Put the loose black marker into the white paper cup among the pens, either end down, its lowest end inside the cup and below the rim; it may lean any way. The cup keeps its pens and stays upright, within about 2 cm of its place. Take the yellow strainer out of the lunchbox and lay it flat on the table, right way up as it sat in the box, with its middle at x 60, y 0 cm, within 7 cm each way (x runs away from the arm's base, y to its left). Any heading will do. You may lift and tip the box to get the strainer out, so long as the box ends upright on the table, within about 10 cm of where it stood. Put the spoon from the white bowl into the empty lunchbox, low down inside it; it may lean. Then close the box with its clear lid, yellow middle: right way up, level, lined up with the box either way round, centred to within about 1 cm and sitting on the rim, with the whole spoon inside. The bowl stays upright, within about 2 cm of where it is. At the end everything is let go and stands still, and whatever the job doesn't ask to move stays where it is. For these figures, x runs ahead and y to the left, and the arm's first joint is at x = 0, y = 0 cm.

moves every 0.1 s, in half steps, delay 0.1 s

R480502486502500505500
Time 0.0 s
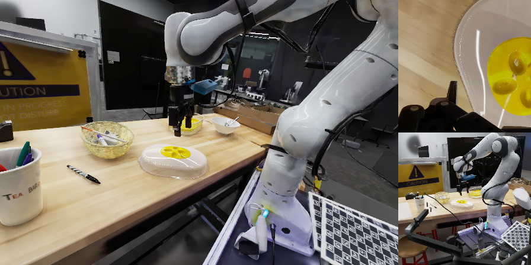C522 R495559383515599502466507406087e589448343

R460504473503500513500
R436506457504502524500
R425508445505506534500
R445508457505506527500
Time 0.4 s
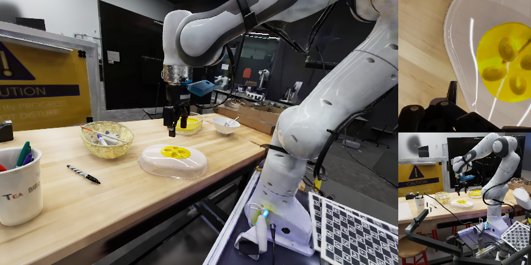C522 R489559380507600504466506406087e589448343

R446506455505508529500
R440502455505510536500
R456498463504510529500
R453498459503508521500
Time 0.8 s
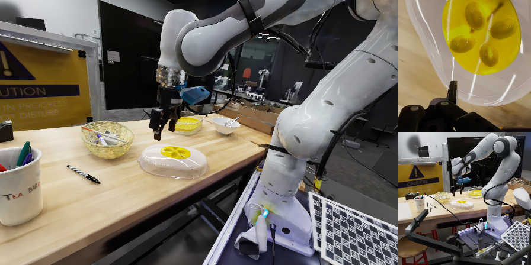C522 R479561374492599506464503407087e589448343

R446498455503508517500
R433500451503508517500
R423506444501508512500
R415510442500506509500
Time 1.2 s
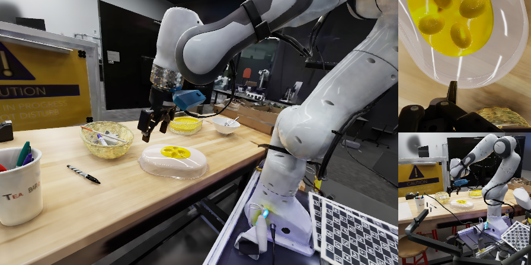C522 R471561368483598510461502408087e588448342

R411510445499506506500
R406510447498506504500
R405510453
R405510457501504503500
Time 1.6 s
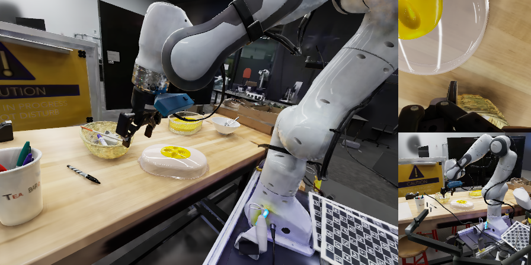C522 R460562358479597509460500409087e580447343

R427508475
R435510479
R441508484
R444506483
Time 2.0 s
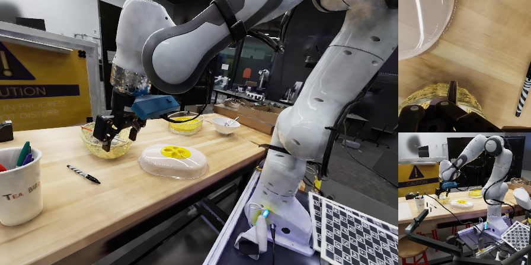C522 R451563352478597509459499409087e570447345

R448504483
R453504486
R462502492
R467504495
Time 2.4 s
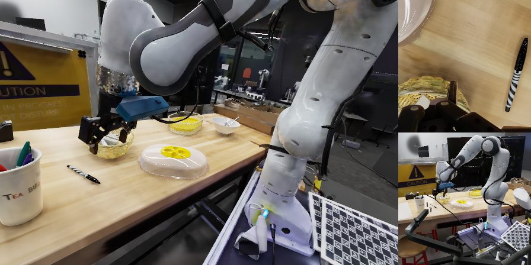C522 R445564349478597509459499409086e564447347

R472506497
R474508498
R474510498
R474510498
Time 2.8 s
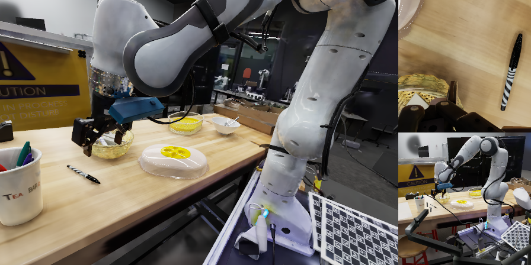C522 R443566348478597509459499409086e561447348

R478506500
R481502502
R485500504
R487498505
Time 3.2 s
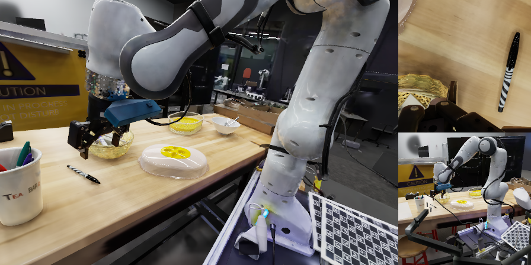C522 R441567347479597509459500409086e559448349

R491498504
R494500504
hold
hold
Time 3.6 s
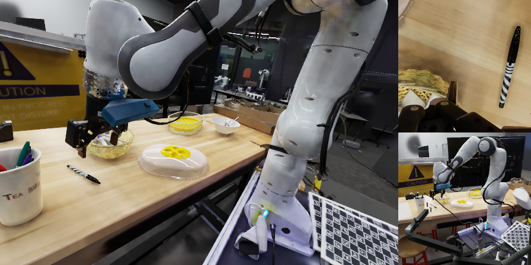C522 R440567347478597510458500409086e558448350

hold
hold
hold
R501508485500502500469
R500516469500502500469
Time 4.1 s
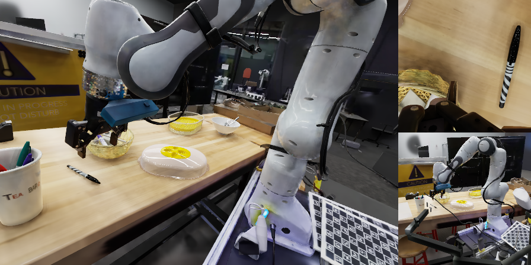C522 R440567347478597510458500409085e557448350

R500536460500502500472
R498550459500500500481
R499544470498500499490
R501548480
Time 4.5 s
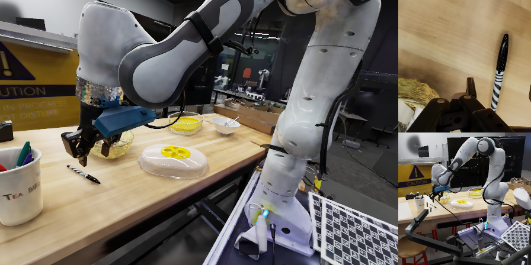C522 R439571342478597511457500410056e555449351

R501544489
R502542492
R504534493
R504530496
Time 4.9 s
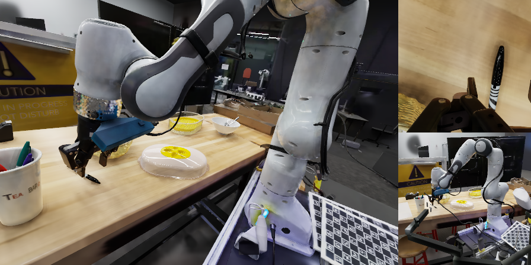C522 R439577341478597510457500410055e550450353

R504524500
R504522500
R505522503
R504524504
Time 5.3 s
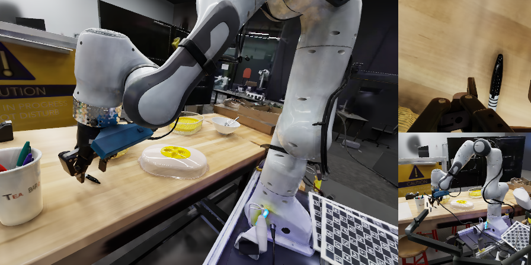C522 R439581340478597510457500410055e547451354

R504524504
R504518504
R504512504
R504506504502500501460
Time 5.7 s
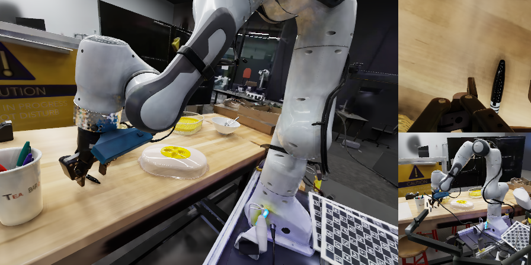C522 R439583340478597510457499410055e545452355

R504504504502500501460
R505502503500500500460
R507502499500500500460
R507502499500500500465
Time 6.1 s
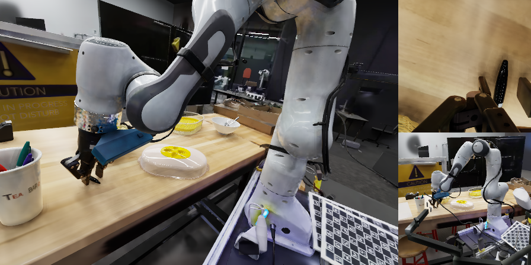C522 R439584340478597510457500410030e545452355

R504500500500500500474
R504498500500500500483
R502498501500502500490
R502498501500502500490
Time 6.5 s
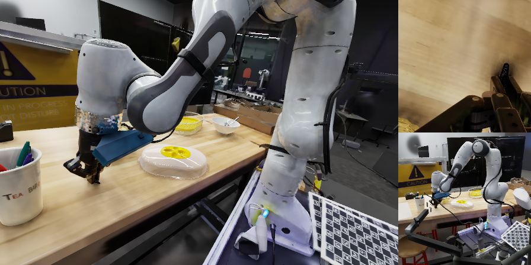C522 R439584340478597510458500409010e545452355

R502498501500500500490
hold
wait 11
R504478500
R509456500
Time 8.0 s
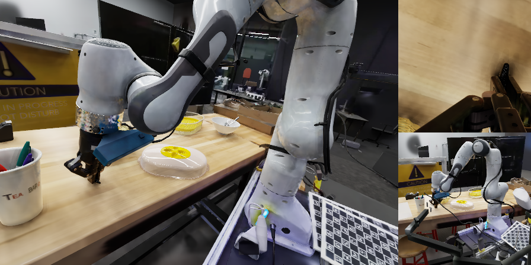C522 R439584340478597510457500410010e546452354

R513422495501504498490
R523394489503506495490
R520374474500512491490
R511362461499514488490
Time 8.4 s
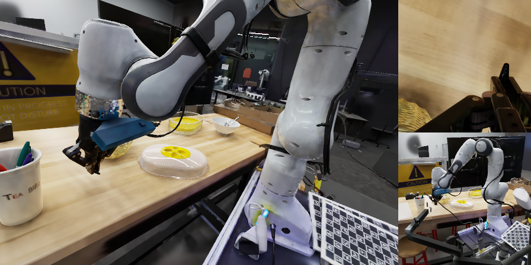C522 R440574340478597509454498411010e552449351

R494360445495520482490
R478366436491524478490
R462380428485530472490
R451392424479534470490
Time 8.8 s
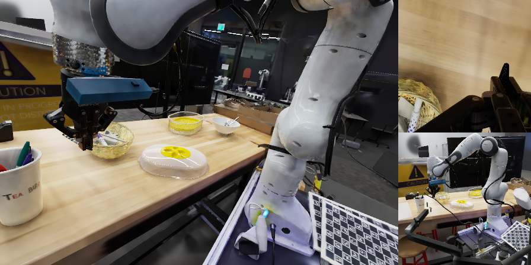C522 R441552333486599509446500416010e560448347

R443408422474536467490
R435420423470538465490
R434430427467536463490
R433434429465536463490
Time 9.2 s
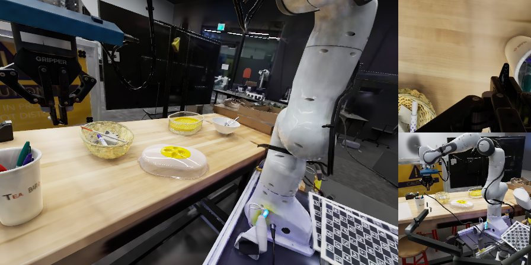C522 R436536322499600500433499426010e552450349

R434434431464534464490
R437430433466532465490
R446438442474526471490
R452446452480520477490
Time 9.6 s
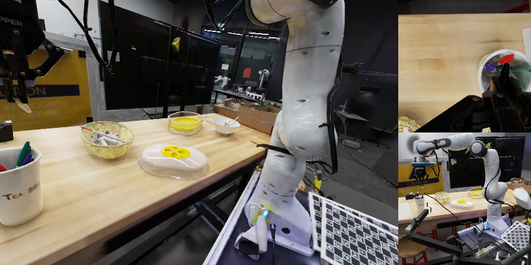C522 R430524313511598483423498436010e538455353

R464468469487514485490
R476484481493510487490
R484496492494508490490
R488502496496506491490
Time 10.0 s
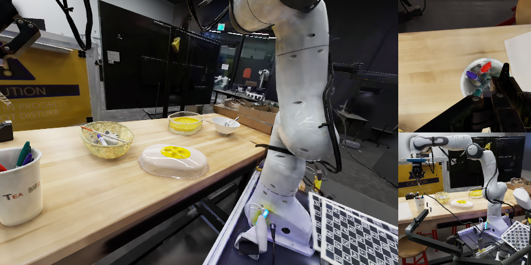C522 R426519308515596477420498440010e531459355

R491504500497506492490
R493504501498506490490
R490502502499506493490
R490502502
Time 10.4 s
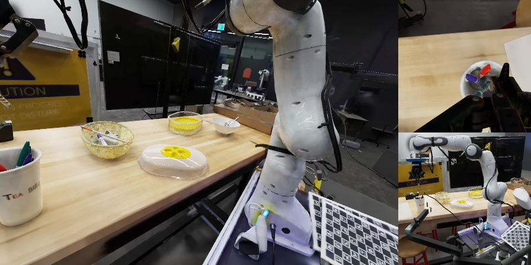C522 R426519307517595475419499441010e529461355

R492500503
R496500503
R500498504
R502500505
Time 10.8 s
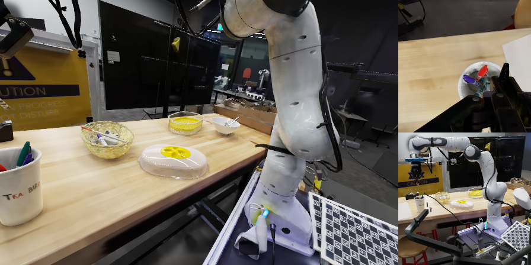C522 R424519307519595473418500442010e526462356

R502500505
R502502505
R503502504
R503500504
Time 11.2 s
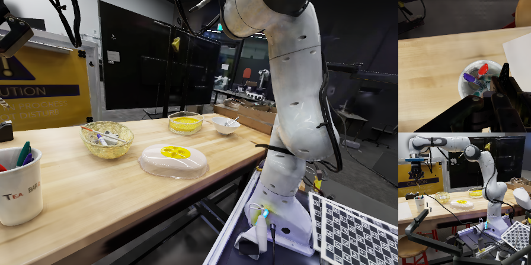C522 R424519307518595474418500442010e526462356

R504500502
hold
hold
hold
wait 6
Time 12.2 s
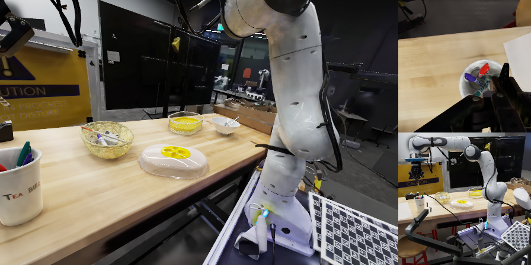C522 R425519307518595475418501442010e526462355

hold
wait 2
R505498489487500494490
R515494478476500486490
R524490465463500475490
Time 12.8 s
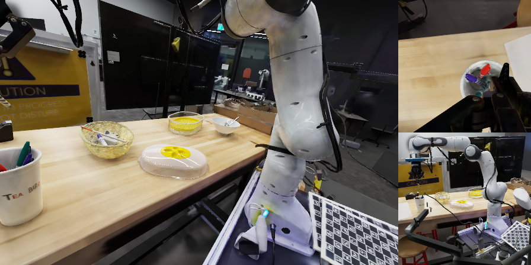C522 R425519307519595474418501442010e526462356

R526490457454500471490
R522494455451498469490
R517496453449496468490
R512506457446496469490
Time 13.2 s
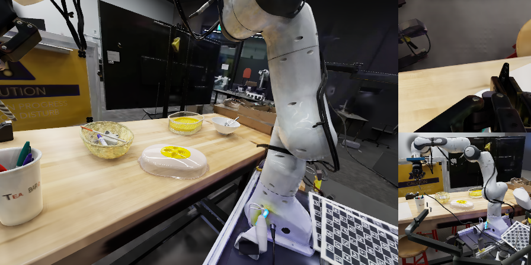C522 R430519303531586459417502444010e525464358

R506512461444496468490
R491526482444496468490
R479538501446498469490
R468542515451498473490
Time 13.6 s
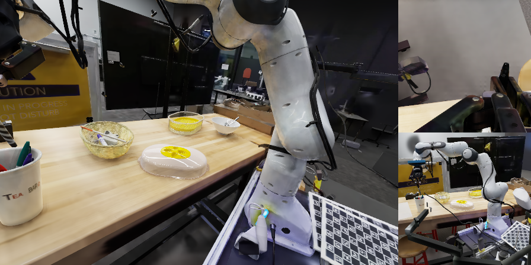C522 R433523300543569442418504443010e519469363

R463542520455498478490
R462548517466498488490
R466552510476498495490
R475534501483498498490
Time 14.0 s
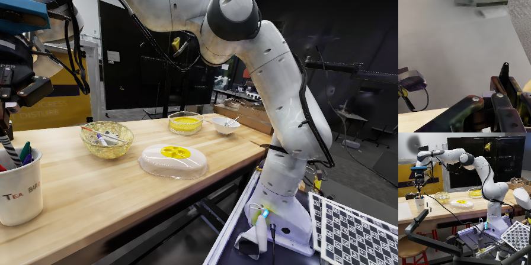C522 R430534304549555432418503443010e511479369

R479532498487498498490
R479532501491498500490
R482528500493498501490
R481532502493498501490
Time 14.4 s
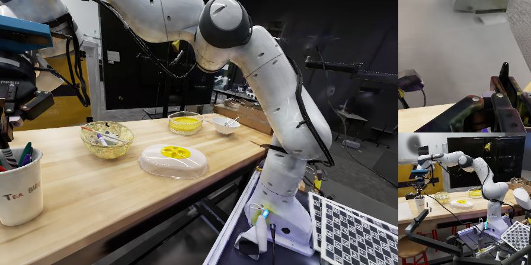C522 R429539305550551430418503443010e509483370

R481536502494498504490
R480536504496498504490
R479530501
R479528501
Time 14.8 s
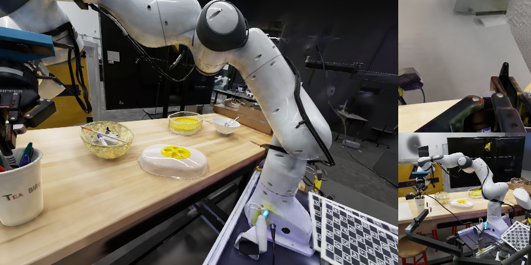C522 R428543306551550430418502442010e507485371

R480526499
R479528501
R479530501
R479530501
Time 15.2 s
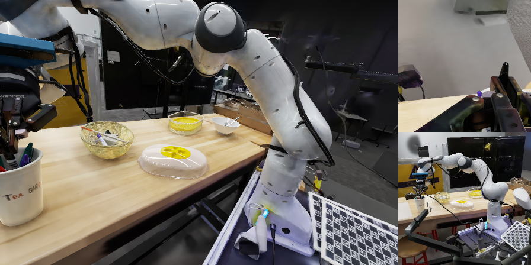C522 R428545307551550430418502442010e507486371

R480524499498500504514
R481520497498500504514
R482514496498500504514
R482512496498500504506
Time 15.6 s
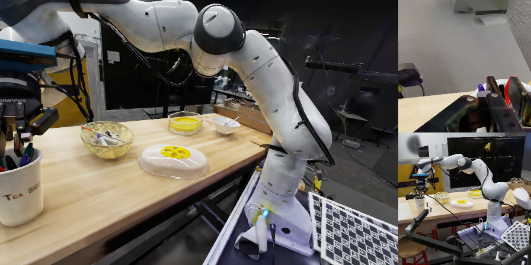C522 R428547307551550430418502442021e506487372

R482512496
R482512496
R484510496
R486508497
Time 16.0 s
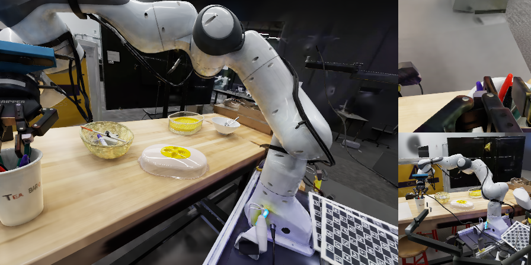C522 R427548307550550430418502443024e506488371

R491504500
R496502500
hold
R502496501
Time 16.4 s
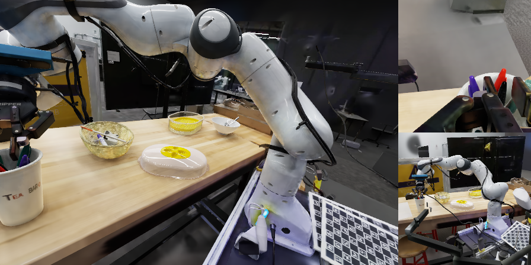C522 R425549307550550429418500443024e505490371

R504496502
R504498502
R506498501
R506498501
R506498501
R506498501
R506498501
R504498500
R504498500
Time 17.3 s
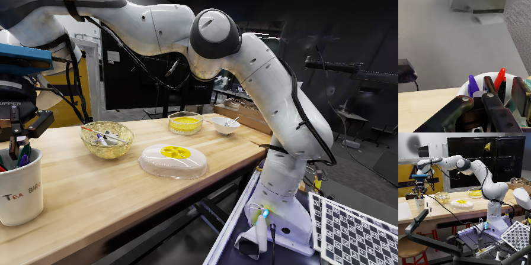C522 R425549307550550429418500443024e505490371

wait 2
R500482509
R499464520502498501500
R508458546504498504500
R516458571510498507500
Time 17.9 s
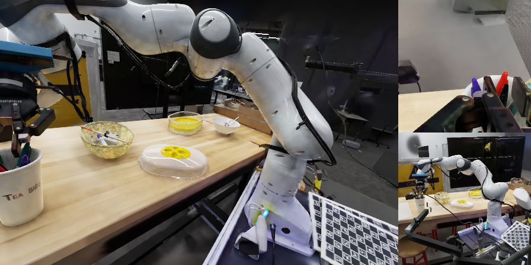C522 R426547308551550430419500441024e505489371

R520466577512500508500
R530472584513498511527
R539478584514498512527
R546482588516496512524
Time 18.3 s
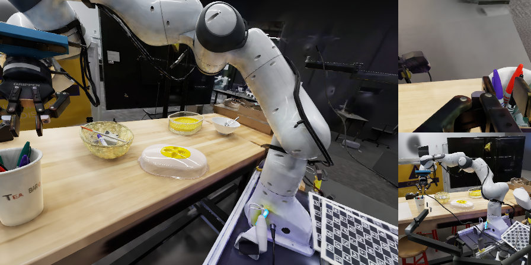C522 R427541319549556433419500441031e509484373

R539486566513496509515
R540488567515496510507
R543490571516496512500
R547490581517494515500
